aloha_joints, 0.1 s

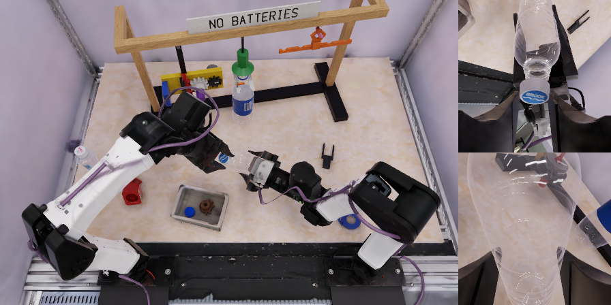R joints 45 95 22 68 -12 -30, 278 1 118, 53 84 -9, 76 -44 48, 59. L joints -40 78 82 -63 4 -88, 225 59 247, 34 -38 -86, 64 -58 50, 29. Camera -157 16 960, 49 4 -87, 1 -100 -4
[-0.696, 1.368, 1.432, -1.107, 0.066, -1.529, 0.33, 0.784, 1.662, 0.384, 1.195, -0.213, -0.532, 0.67]

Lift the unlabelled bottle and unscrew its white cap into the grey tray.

[-0.703, 1.338, 1.399, -1.183, -0.008, -1.450, 0.00, 0.674, 1.560, 0.389, 1.096, -0.380, -0.429, 0.21]
